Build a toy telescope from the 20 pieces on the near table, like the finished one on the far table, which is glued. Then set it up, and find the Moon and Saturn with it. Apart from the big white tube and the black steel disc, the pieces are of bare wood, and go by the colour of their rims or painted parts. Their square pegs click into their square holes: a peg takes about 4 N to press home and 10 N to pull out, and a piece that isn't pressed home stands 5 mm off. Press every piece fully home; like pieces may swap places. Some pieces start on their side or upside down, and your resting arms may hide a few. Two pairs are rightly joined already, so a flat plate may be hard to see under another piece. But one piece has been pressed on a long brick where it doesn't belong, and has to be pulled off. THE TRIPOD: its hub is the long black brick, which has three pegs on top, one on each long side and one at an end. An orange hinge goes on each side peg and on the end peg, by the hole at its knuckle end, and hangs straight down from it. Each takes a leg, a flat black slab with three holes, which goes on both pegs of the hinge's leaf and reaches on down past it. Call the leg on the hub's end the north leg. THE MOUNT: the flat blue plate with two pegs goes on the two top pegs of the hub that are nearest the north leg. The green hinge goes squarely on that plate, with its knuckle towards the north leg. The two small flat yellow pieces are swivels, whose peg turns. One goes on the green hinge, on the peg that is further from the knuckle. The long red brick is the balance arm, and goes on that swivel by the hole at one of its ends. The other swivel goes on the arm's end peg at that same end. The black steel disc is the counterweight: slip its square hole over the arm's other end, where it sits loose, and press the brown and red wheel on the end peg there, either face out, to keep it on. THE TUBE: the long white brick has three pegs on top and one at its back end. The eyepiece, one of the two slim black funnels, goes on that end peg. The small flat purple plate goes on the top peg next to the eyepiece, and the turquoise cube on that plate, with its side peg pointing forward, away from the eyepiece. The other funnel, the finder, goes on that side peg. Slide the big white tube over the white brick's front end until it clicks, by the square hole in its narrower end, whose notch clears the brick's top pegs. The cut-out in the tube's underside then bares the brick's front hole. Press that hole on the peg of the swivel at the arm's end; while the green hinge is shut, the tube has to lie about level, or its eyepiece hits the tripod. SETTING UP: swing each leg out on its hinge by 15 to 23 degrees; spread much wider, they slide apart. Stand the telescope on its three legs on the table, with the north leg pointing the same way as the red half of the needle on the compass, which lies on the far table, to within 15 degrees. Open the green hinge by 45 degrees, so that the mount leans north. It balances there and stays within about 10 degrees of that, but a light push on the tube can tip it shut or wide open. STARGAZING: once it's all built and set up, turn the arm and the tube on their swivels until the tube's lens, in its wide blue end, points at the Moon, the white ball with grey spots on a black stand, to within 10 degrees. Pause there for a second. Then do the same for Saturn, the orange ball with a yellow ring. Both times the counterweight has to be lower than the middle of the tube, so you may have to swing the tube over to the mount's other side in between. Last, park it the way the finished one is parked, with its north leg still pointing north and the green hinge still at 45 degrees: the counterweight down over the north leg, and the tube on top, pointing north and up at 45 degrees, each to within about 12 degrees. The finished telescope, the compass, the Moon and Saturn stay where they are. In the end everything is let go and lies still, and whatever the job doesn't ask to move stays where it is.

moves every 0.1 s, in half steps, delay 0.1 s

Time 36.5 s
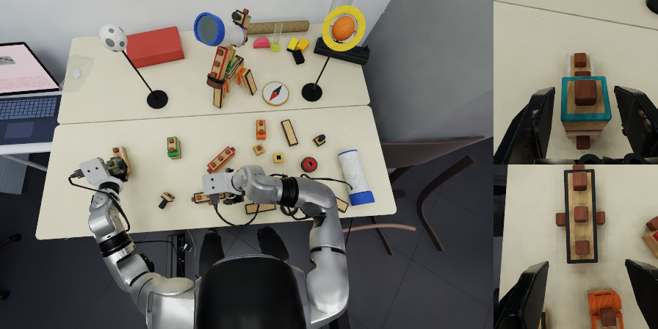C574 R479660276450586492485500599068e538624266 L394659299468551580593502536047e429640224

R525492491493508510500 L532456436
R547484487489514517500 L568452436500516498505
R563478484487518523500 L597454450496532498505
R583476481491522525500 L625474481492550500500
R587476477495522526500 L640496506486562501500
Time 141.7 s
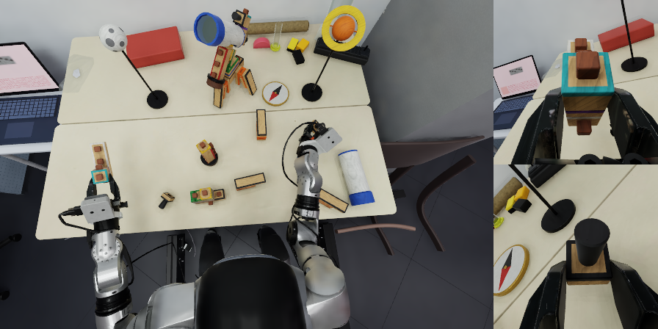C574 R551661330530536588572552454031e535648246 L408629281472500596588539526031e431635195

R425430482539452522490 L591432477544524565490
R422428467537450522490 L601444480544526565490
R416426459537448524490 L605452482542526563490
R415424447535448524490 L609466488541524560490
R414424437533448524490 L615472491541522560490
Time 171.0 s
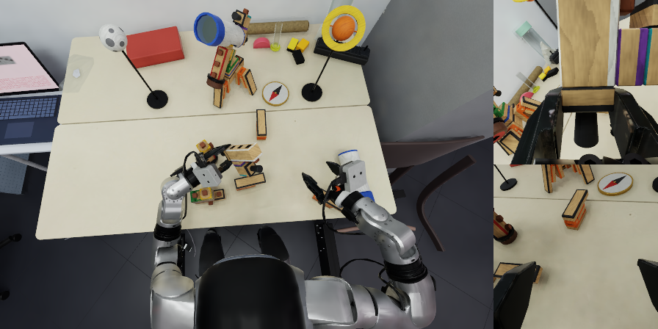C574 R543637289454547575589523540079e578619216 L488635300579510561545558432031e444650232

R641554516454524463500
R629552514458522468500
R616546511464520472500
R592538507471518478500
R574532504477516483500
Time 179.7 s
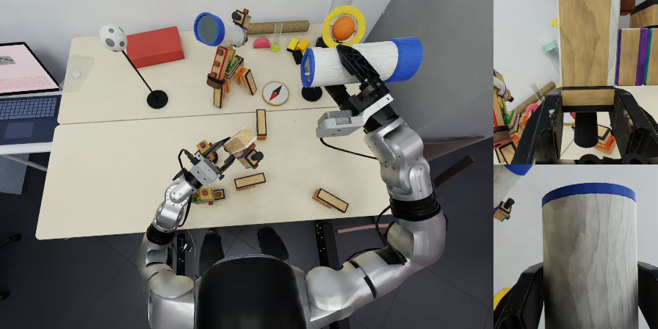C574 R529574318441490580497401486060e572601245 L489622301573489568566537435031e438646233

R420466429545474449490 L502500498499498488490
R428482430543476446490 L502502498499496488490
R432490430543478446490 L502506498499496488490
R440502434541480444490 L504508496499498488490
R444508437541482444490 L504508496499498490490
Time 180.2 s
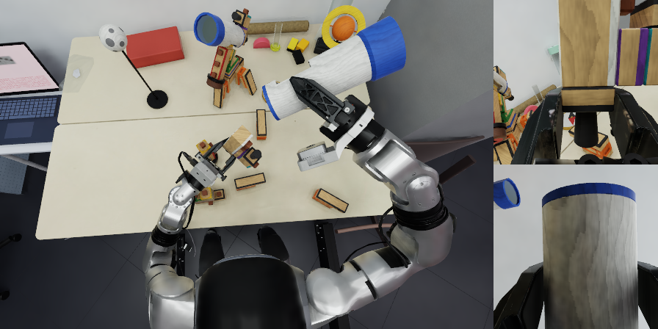C574 R513569303423495563466419452060e571597246 L489622301569483570571530437031e440648231

R453518443541486442490 L504510498498498492490
R461526448539488442490 L504510498498498492490
R472532456539492442490 L506510498498498494490
R478534463539494442490 L506510496498500496490
R488532473535498446490 L506510496500500498490
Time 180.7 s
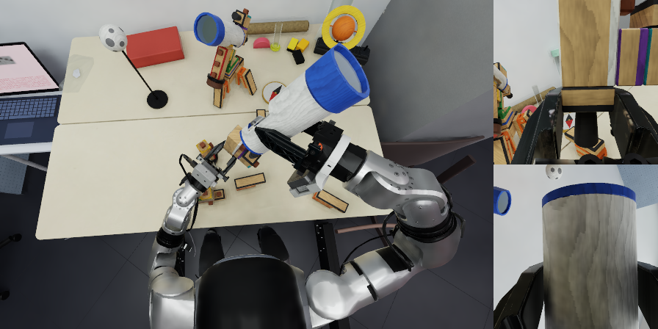C574 R504573291418512556445458428060e571594245 L490623301567479571574523438031e442650229

R495530480533500452490 L504508496500500498490
R501528490526502461490 L506508496
R502526494522502467490 L504506496500500498490
R500518498515500479490 L506508496
R500516500511502487490 L504506496
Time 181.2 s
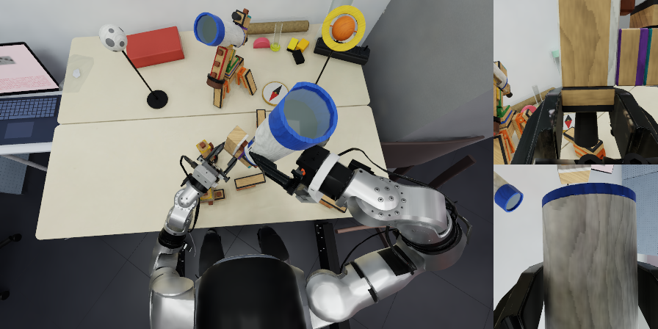C574 R503580286424527559438494422060e570592245 L490624301566477572575522438031e443650229

R500506502506502494490 L506506496
L504506496
R500494504 L504506496
R498494504 L504504498
R498494504 L504502498
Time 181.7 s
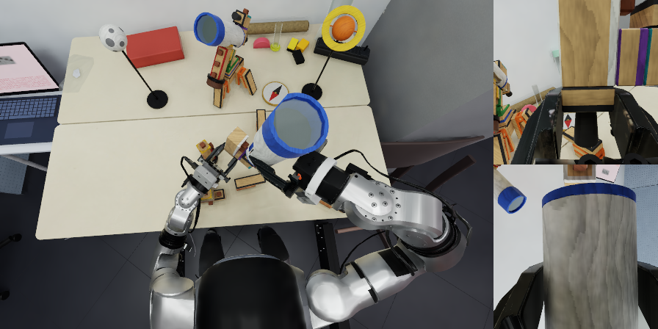C574 R503582286425529560437500422060e570592244 L490625300565477572576521438031e443651228

R500494504
R500496504
hold
hold
hold
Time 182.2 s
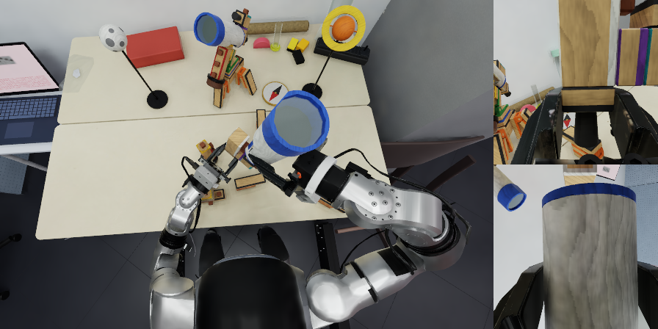C574 R503582287425528560437500422060e570592245 L490625300566477572575522438031e443651228

hold
R483508513500496500490
R471514524500492500490
R466516530500492498490
R483510523
R487510519502498498490
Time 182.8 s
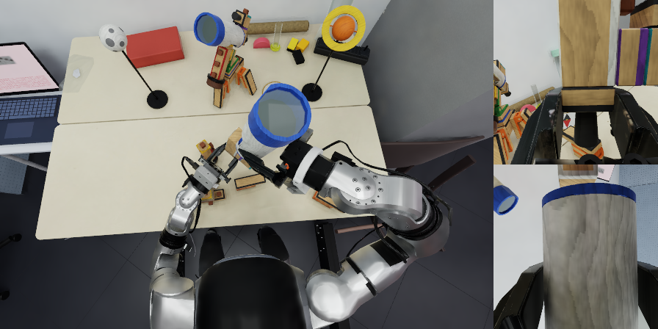C574 R498584290423528557440499420060e567593250 L490625300566477572575522438031e443651228

R487508515
R483508515500496500490
R487508513
R487506511500496500490
R487504509
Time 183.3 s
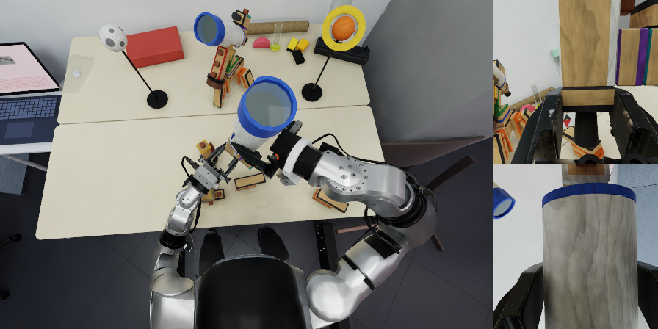C574 R495586294422528556442499419060e565595254 L490625300566477572575522438031e443651228

R489504509
R489504509502498500490
R492500506
R496500502
hold
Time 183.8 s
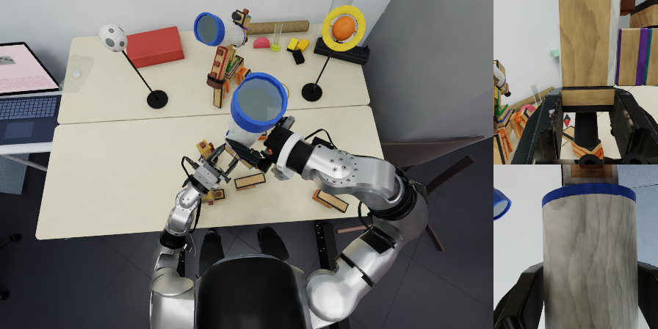C574 R493587296421528555443500418060e563595256 L490625300566477572575522438031e443651228

R500498496
hold
hold
hold
hold
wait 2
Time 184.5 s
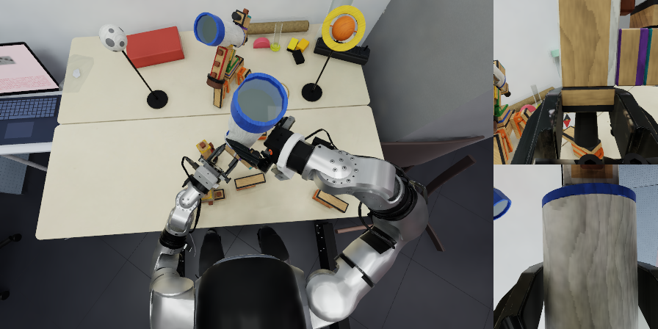C574 R493587296421528554443500418060e563595256 L490625300566477572575522438031e443651228

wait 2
R498504500
R498508500500498500490
R500510498
R502508498
R500504502502494500490
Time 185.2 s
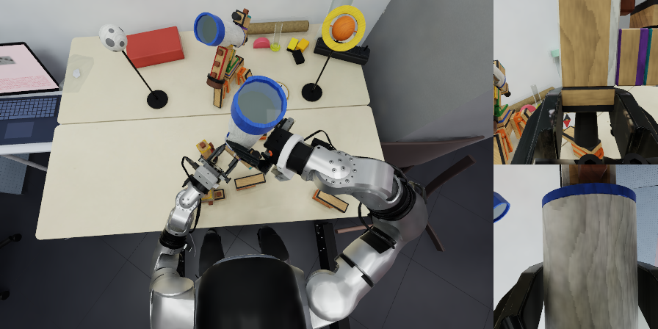C574 R493588295420528554444499417060e563596256 L490625300566477572575522438031e443651228

R494504508502490498490
R496506504500502498490
R498508498498518500490
R500508496498508500490
R502510500500492500490
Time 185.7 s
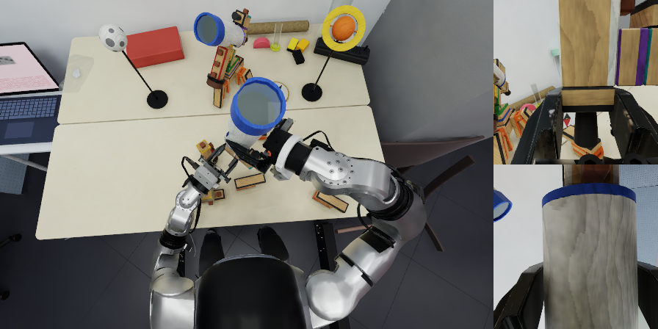C574 R492589296422527556442501418060e564597256 L490625300566478572575521438031e443651228

R500510504500490498490
R496510502500498498490
R496508500
R496508498 L500496500
R498508500 L500496500
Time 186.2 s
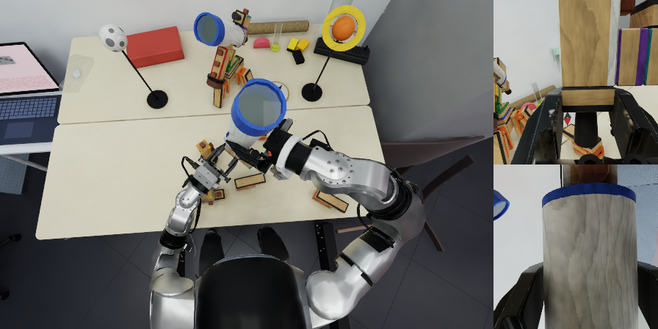C574 R492589296420526554444501417060e564598256 L490626301565478572576521438031e443651228

R498508500 L500496500
R498508500
R498508500
R498508500
R498506500
R498506500
R500506498 L502496498
R500504498 L502496498
R500504498 L502496498
R500504498 L500496498
R500504498 L502496498
R500504498
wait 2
R500498500
R500494502
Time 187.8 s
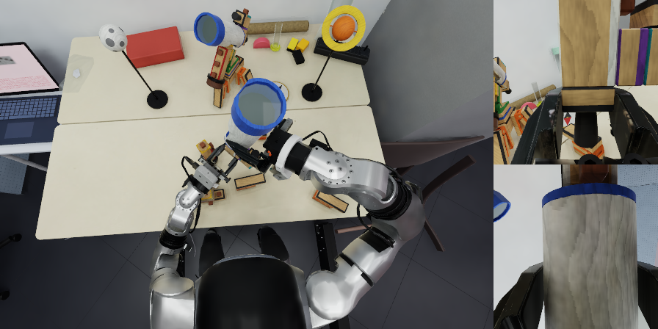C574 R492589296420526554444500417060e564598256 L490626301565478573576521438031e443651228

R498494502
R496496504
R498500502
R498502502
R498504500
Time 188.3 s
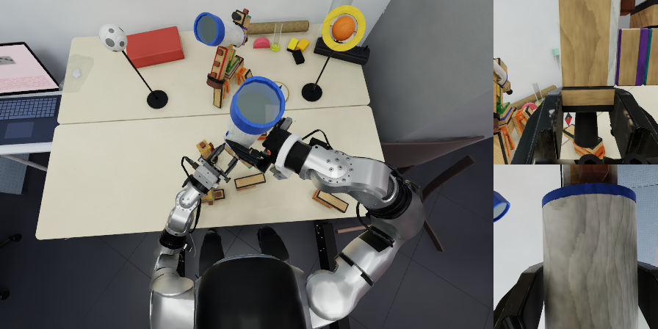C574 R492589296420527554444500417060e563597256 L490625301565478573576521439031e443651228

R500506502
R500504502
hold
hold
hold
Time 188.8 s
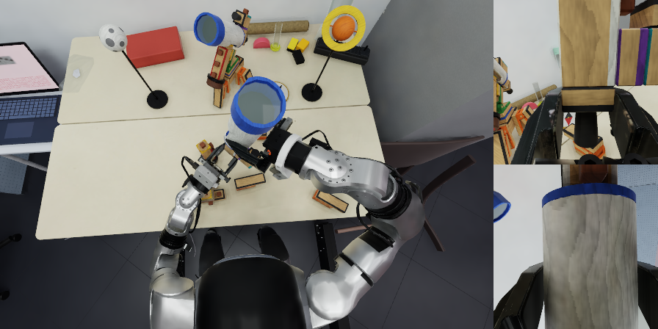C574 R492589296420527554444500417060e563597256 L490626301565478573576522439031e443651228

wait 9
R500496500
R500488500
R502480498
R504474498
R500482502498502500490 L498504504
R498490506498502498490 L496508504
R498492506 L496510506
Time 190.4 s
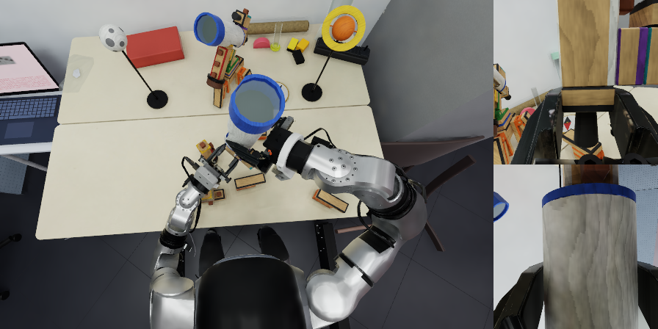C574 R492588295421530553445500417060e563595256 L491624300566476571575523438031e444651228

R498492504 L496510504
R500492504 L496508504
R498490502 L496506504
R498488502 L496504504
R498488502 L496504502
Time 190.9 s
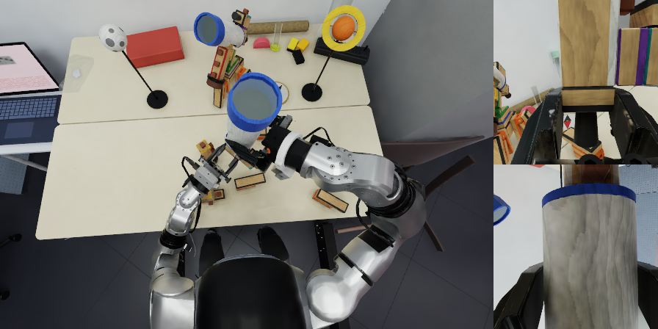C574 R492588296422532553444500417060e562595257 L490625300566477572575522438031e444651228

R500488502 L498504502
R500490500 L498504502
R500490500 L498504502
R500490500 L498504502
R500492500 L498504502
R500494500
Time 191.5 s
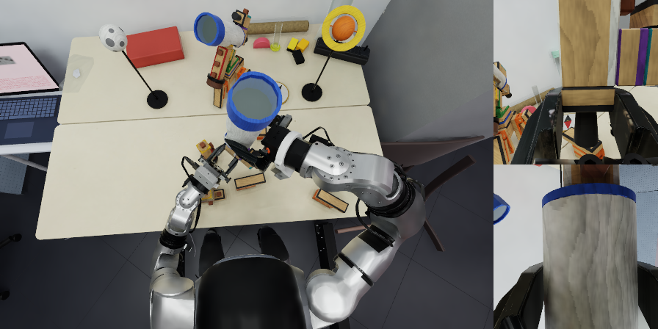C574 R492588296421531553444500417060e562595257 L490625300566477571575522438031e444651228

R502496500 L498504502
L498502502
hold
hold
hold
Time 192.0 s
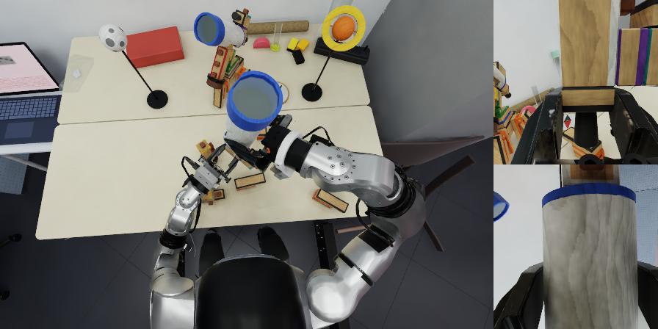C574 R492587296421531553444500417060e562595257 L490625300566477572575522438031e444651228

R502502498502494498490
R502506496506488498490
R504510502504492498490
R504512508
R498508502502494498490
R494508496502490498490
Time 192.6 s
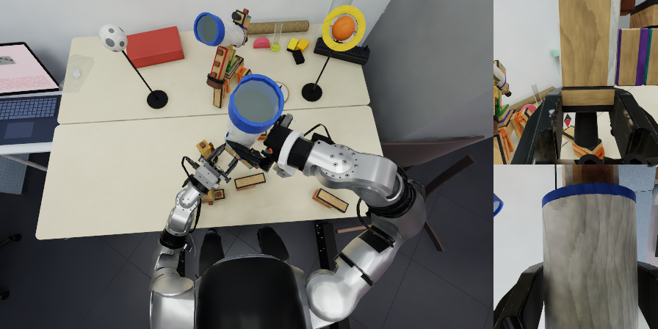C574 R492588295418530549449503414060e563596256 L490625300566478572575522438031e443651228

R500510500500502500490
R506510504496516502490
R500510504496508502490
R492510502498492500490
R494510502500492500490
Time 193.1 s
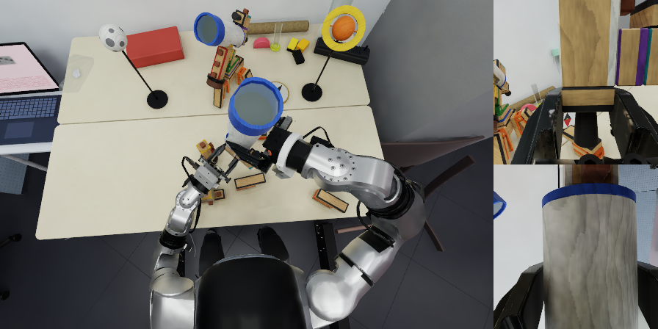C574 R492589296419529551447503415060e563596256 L490625300565478572576522438031e443651228

R500512500498498498490
R502512498 L504498498
R500512500
R500510500
R500510500
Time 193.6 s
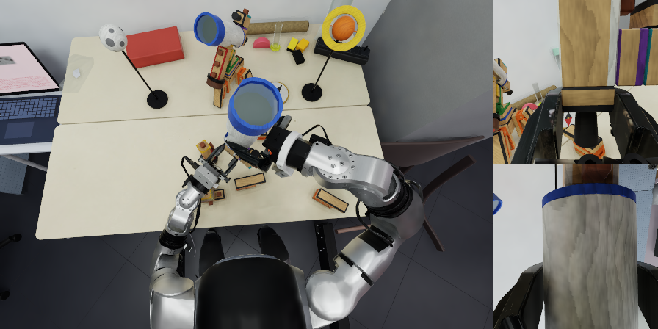C574 R492589296418529550449504414060e563597256 L490625301565478573576522439031e443651228

R500510500
R500510500
R498510500
R498510500
R498508500
R498506500
R498506498 L500496498
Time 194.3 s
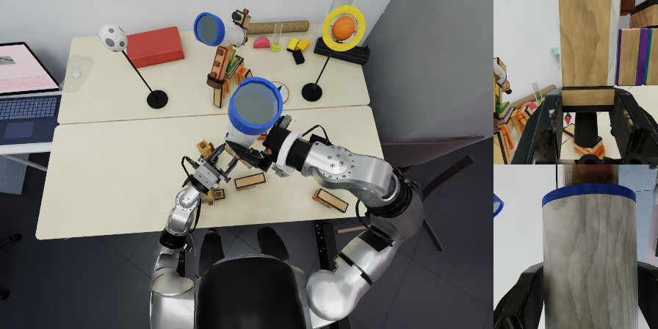C574 R492589296419529550448503415060e563597256 L490626301565478573576522438031e443651228

R498506498
R500506498
R498504498
R500504500
R500504500
R500504498
R500504498
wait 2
R502494500
R502486498
R502478498
R504474498
R502482502500510502490 L498504504
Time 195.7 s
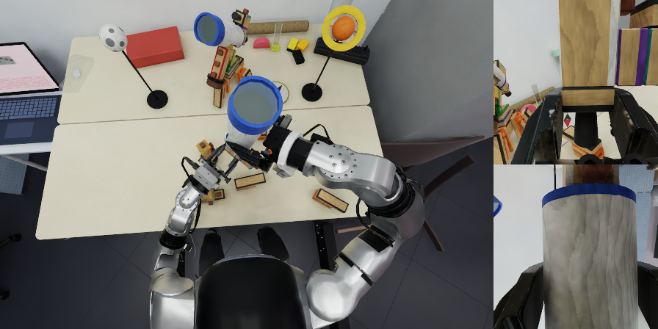C574 R492588295418531549449503414060e562596257 L490625300566477572575522438031e443651228

R500490506498518504490 L498506504
R500492506500514504490 L498508504
R500490504502508504490 L498506504
R500488502 L498506504
R500488502 L498506502
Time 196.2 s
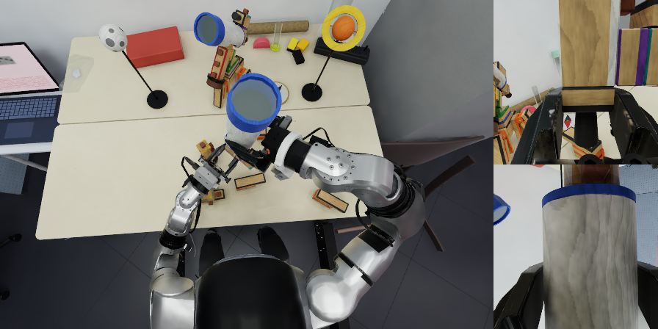C574 R492588296422532553444501417060e562595257 L490625300566477572575522438031e443651228

R500488502 L498504502
R500486502
R500486502
R500488502
R502488500
R502488500
R500490500
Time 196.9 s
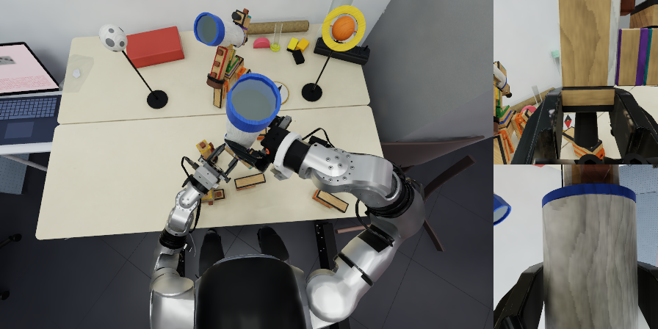C574 R492588296422532554444501417060e562595257 L490625300566477572575522438031e443651228

R502492500 L500504500
R502494500 L500504502
L500504502
L500504502
hold
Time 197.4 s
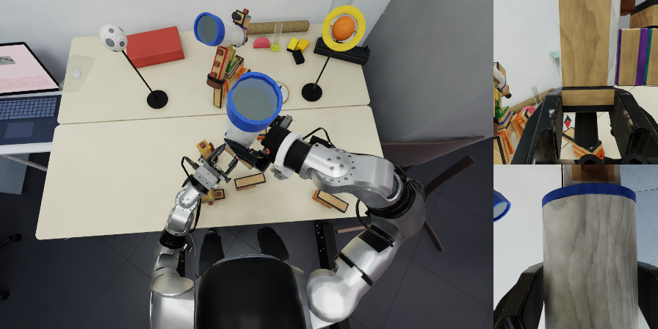C574 R492587296422530554443501418060e562595257 L490625300566477572575523438031e443651228

R502502500500508500490
R502504498500516502490
R498506498500512502490
R494510502498506502490
R498514502498498500490
R500516494498490498490
